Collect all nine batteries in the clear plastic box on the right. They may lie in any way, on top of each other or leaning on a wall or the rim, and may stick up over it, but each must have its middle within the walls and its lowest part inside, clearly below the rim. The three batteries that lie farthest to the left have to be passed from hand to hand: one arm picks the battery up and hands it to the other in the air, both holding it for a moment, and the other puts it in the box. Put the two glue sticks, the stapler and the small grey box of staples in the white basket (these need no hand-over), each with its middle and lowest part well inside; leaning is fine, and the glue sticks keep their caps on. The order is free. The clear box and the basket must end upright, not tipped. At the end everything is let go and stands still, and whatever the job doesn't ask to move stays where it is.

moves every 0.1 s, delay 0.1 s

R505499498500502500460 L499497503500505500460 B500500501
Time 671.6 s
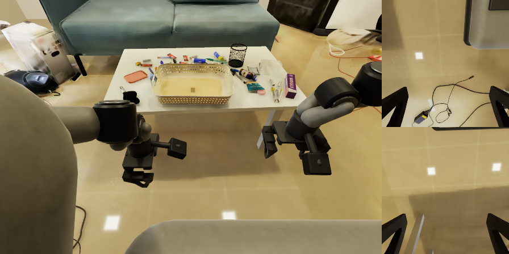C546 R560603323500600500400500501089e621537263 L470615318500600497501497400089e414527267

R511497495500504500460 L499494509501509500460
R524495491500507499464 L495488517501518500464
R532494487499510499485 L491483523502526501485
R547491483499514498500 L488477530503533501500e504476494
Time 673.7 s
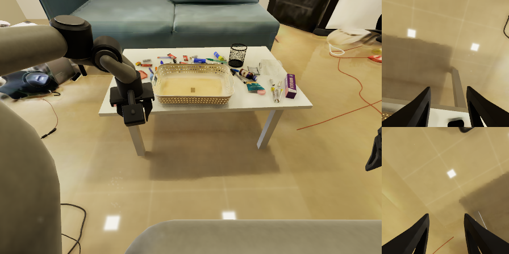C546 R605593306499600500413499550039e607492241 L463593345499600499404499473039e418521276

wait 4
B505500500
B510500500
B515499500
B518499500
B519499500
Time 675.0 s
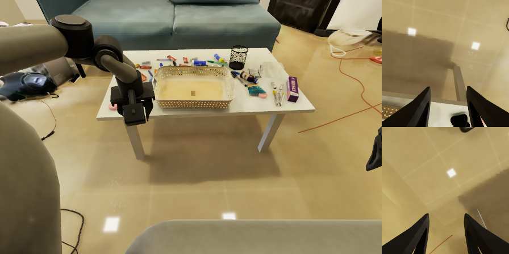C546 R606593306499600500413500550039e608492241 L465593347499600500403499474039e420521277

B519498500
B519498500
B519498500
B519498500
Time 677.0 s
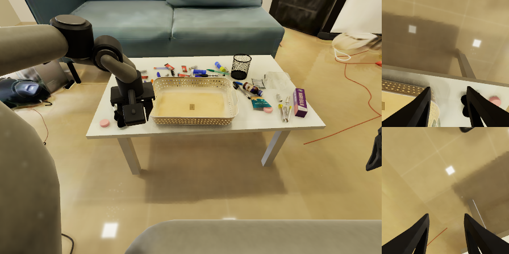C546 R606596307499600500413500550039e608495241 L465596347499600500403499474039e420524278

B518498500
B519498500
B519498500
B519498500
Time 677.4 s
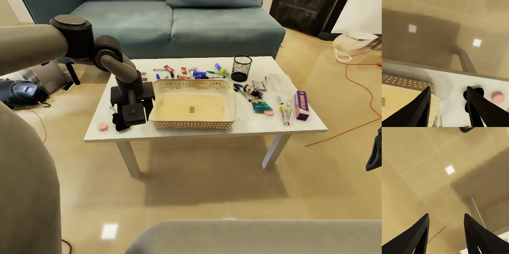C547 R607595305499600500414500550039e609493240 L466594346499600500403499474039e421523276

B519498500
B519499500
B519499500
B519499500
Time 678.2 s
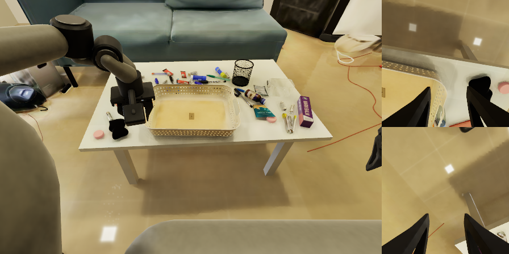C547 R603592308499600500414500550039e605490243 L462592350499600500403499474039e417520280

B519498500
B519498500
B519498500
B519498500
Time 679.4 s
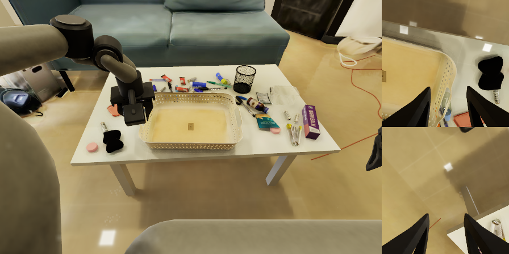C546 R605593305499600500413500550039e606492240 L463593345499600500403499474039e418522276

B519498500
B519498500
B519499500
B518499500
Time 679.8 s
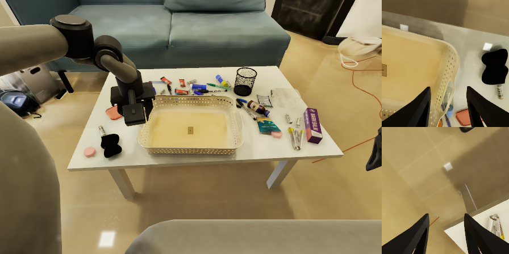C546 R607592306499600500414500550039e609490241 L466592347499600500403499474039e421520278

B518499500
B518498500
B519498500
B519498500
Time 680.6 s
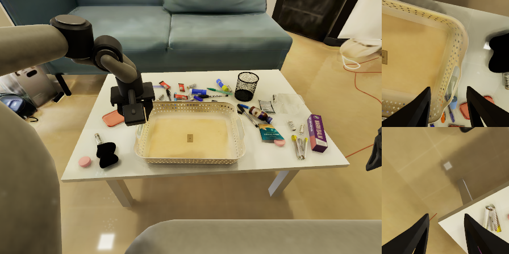C546 R603594309499600500413500550039e604492243 L461594349499600500403499474039e416522280

B519498500
B519499500
B519499500
B519499500
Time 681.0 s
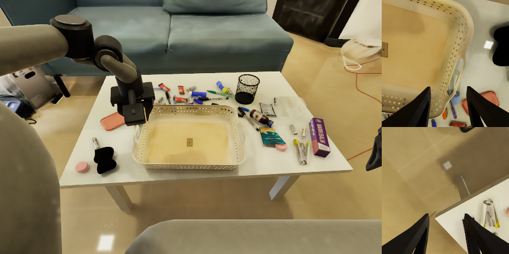C546 R607595308499600500413500549039e609494243 L465595348499600500404499473039e420524278

B519498500
B519498500
B519498500
B519498500
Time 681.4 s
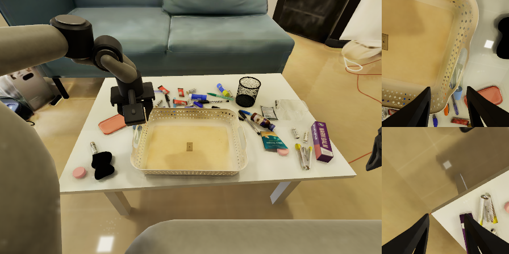C546 R601591304499600500413500550039e603490239 L460591344499600500404499474039e415520275

B519498500
B519498500
B519498500
B519499500
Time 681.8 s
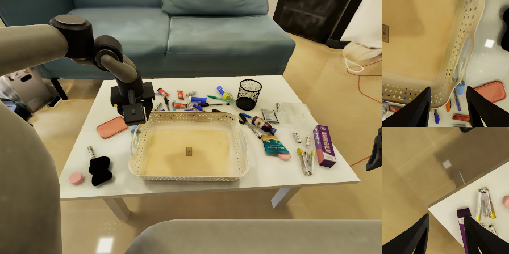C546 R607592307499600500414500551039e608491241 L466592348499600500403499475039e420520279

B519499500
B519499500
B519498500
B519498500
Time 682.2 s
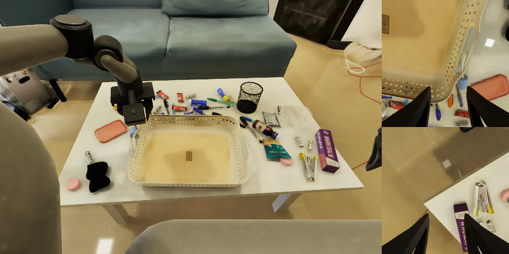C546 R606593304499600500414500551039e607491238 L465593345499600500403499475039e419521276

B519498500
B519498500
B519498500
B519498500
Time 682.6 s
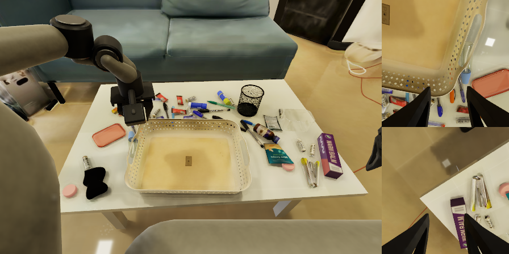C546 R606594306499600500413500550039e608493241 L465594347499600500403499474039e420523278

B518498500
B518498500
B518499500
B519499500
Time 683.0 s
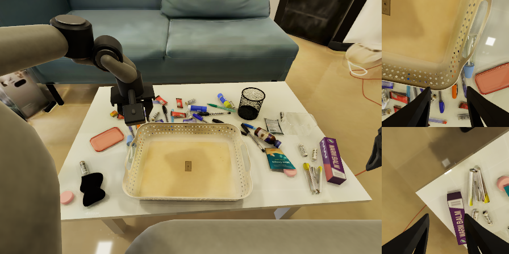C546 R606597308499600500413500550039e608495243 L465597348499600500404499473039e420525278

B519499500
B519498500
B519498500
B519498500
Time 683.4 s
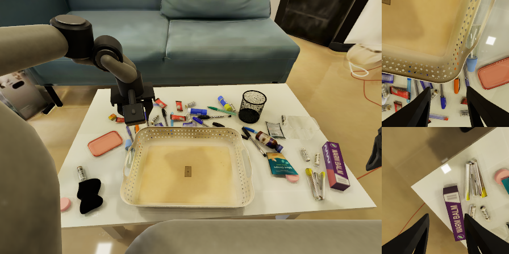C546 R602597304499600500413500550039e604496239 L461597345499600500403499474039e416526275

B519498500
B519498500
B519498500
B519498500
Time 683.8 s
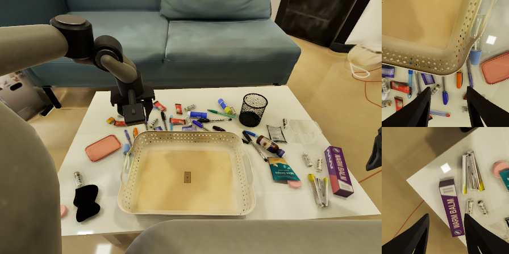C547 R603593308499600500413500550039e605492243 L462593348499600500404499473039e417522278

B519499500
B519499500
B519499501
B519498500
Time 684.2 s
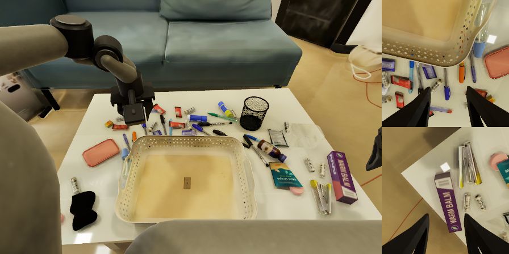C546 R608592307499600500414500551039e610491241 L467592348499600500403499475039e422521279

B519498500
B519498500
B519498500
B519498500
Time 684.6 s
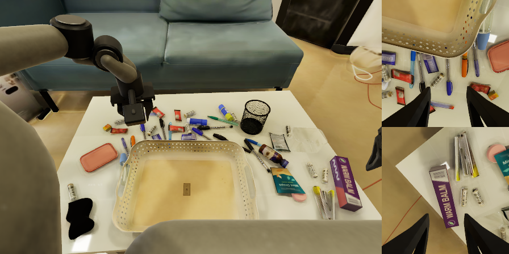C546 R606593306499600500414500550039e608492241 L465593347499600500403499474039e419522278

B519498500
B519498500
B519498500
B519499500
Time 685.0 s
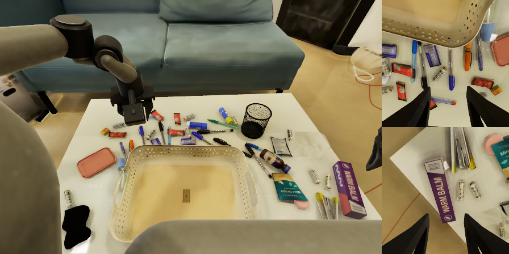C546 R606594308499600500413500550039e608493243 L465594349499600500403499474039e420523279

B519499500
B519499500
B519498500
B519498500
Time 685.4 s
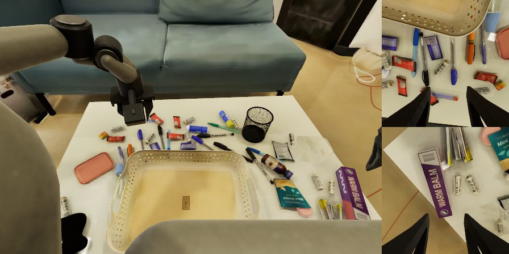C546 R608598307499600500413500549039e610497241 L466598346499600500404499473039e422526276

B514498500
B509499500
hold
hold
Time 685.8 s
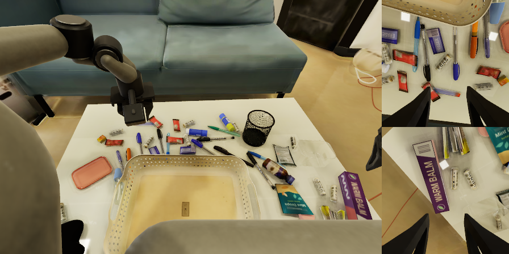C546 R605594304499600500414500551039e606493239 L464594346499600500403499475039e418522276

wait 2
R496505503499496500491
R493509507497492500491
R486519513494484501495
R481529516491478502500
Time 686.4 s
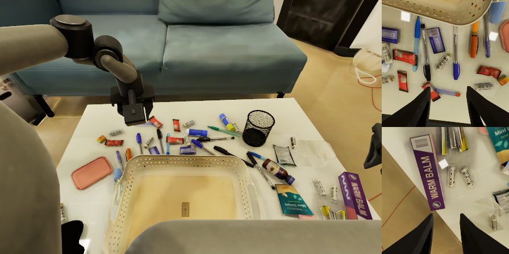C546 R603596308501600497409502541029e610500244 L464594345499600500403499475039e418522276

R476535518490474503500
R474538518489473505500
R479537511492481505500
R482537503495489505500
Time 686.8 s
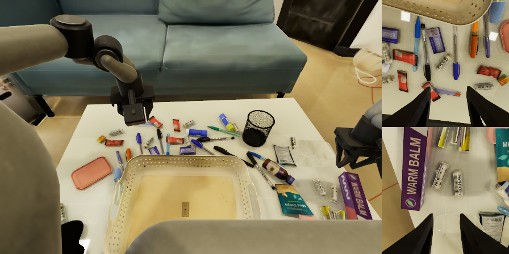C546 R595608316500599486400502508029e619521255 L464594345499600500403499475039e418522276

R492527497497495502500
R498518498
R499508499
R498502500
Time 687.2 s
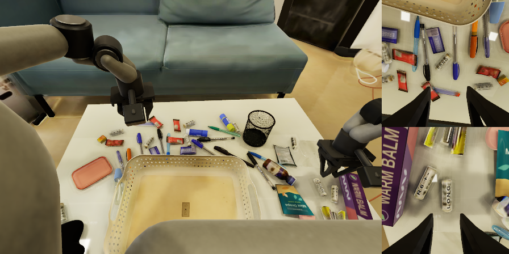C546 R594617314500598482400501503029e621533258 L464594345499600500403499475039e418522276

hold
hold
R499506500
R499513499
R498522496
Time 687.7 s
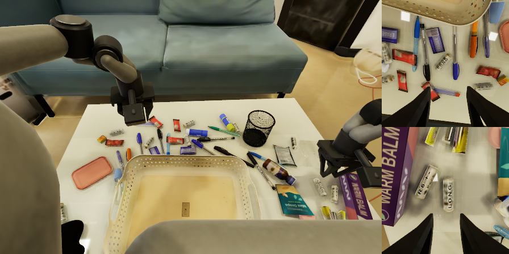C546 R594618314501599483400501504029e621534258 L464594345499600500403499475039e418522276

R497527494
R497524495
R497518496
R497512498
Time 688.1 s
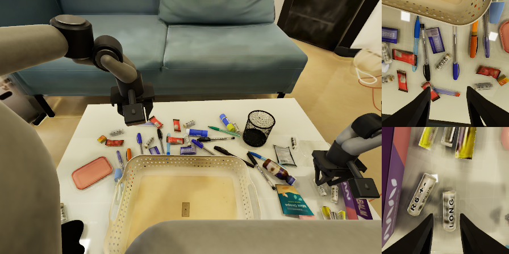C546 R594627312500598482400501503029e621539258 L464594345499600500403499475039e418522276

R498510498
R498507499501500501477
R498504499501500501477
R498501499500500501489
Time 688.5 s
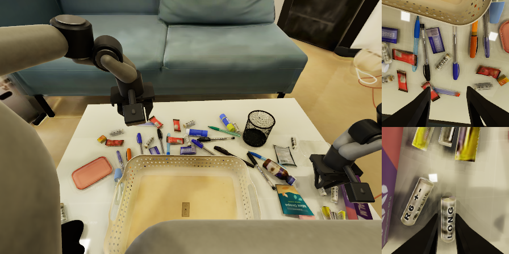C546 R593630313499599484400500504012e621540258 L464594345499600500403499475039e418522276

R500501499499500500495
R499501499500500500494
R500501499500500500494
R500501499500500500494
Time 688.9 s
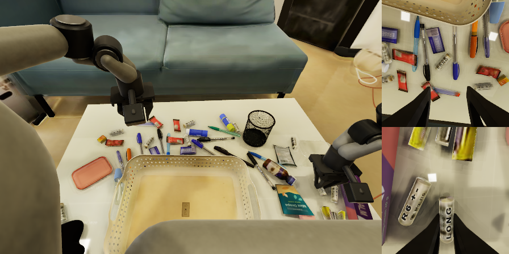C546 R593630312499599484400500504014e621540258 L464594345499600500403499475039e418522276

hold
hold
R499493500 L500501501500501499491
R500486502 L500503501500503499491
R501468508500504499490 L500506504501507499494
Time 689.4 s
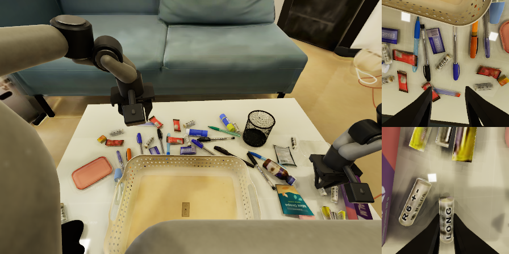C546 R593629312499599483400499504014e621539258 L464594345500600500403500476033e418523277

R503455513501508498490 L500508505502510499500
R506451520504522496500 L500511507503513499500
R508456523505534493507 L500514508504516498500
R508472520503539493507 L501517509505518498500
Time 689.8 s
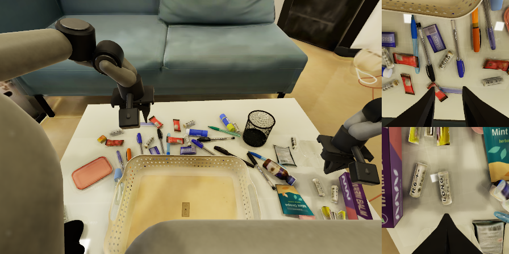C546 R593612319497599486406502534000e621528257 L464598348501600505400502495030e419526279

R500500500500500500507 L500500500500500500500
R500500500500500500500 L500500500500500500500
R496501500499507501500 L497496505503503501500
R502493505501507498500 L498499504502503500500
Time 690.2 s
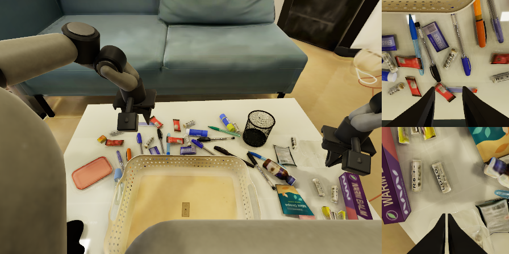C546 R593612320495599486412503548003e620523256 L464599351502600508400502501030e419529280

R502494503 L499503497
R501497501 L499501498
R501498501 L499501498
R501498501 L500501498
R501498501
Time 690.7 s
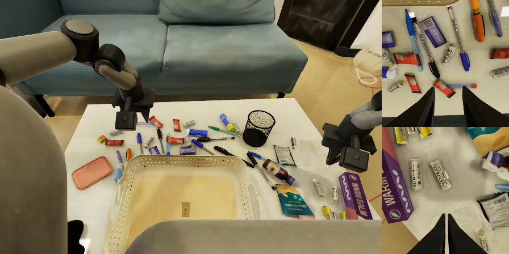C546 R594610320497599487412503548003e620522255 L464599350502600508400502502030e419529280

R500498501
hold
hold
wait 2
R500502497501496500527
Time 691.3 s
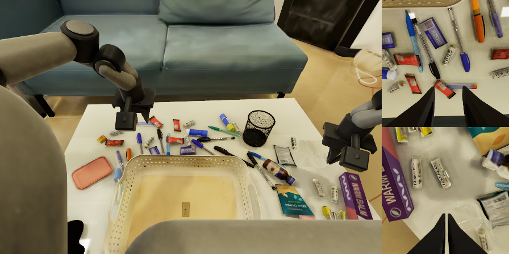C546 R594610321497599488412503547003e619521255 L464600350502600507400502502030e419529280

R500504494503492500527
R498509488505484501515
R497512483507478501500
R497513481505479500500
